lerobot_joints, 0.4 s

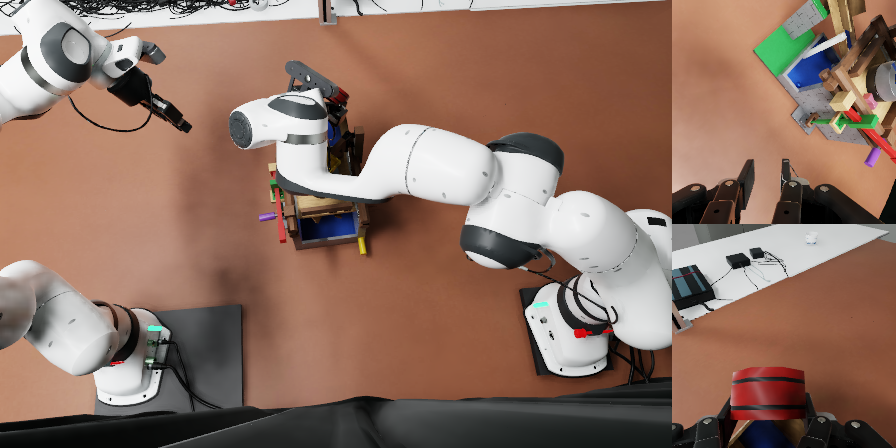R joints 75 48 -20 -67 -36 99 112, 506 1 235, 60 -52 -61, -66 -75 0, 57. L joints -42 -9 33 -132 -29 114 45, 433 351 274, -19 -50 -84, -58 -63 51, 27. Camera -165 28 1171, 35 -1 -94, -6 -100 -1
{"right_j1.pos": 74.9, "right_j2.pos": 48.3, "right_j3.pos": -20.5, "right_j4.pos": -66.5, "right_j5.pos": -36.2, "right_j6.pos": 99.4, "right_j7.pos": 112.0, "right_grip.pos": 64, "left_j1.pos": -41.9, "left_j2.pos": -9.1, "left_j3.pos": 33.3, "left_j4.pos": -132.2, "left_j5.pos": -28.5, "left_j6.pos": 113.9, "left_j7.pos": 45.3, "left_grip.pos": 30}

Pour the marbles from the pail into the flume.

{"right_j1.pos": 69.4, "right_j2.pos": 44.5, "right_j3.pos": -16.9, "right_j4.pos": -67.1, "right_j5.pos": -28.1, "right_j6.pos": 101.6, "right_j7.pos": 109.3, "right_grip.pos": 18, "left_j1.pos": -41.9, "left_j2.pos": -9.1, "left_j3.pos": 33.3, "left_j4.pos": -132.2, "left_j5.pos": -28.5, "left_j6.pos": 113.9, "left_j7.pos": 45.3, "left_grip.pos": 30}
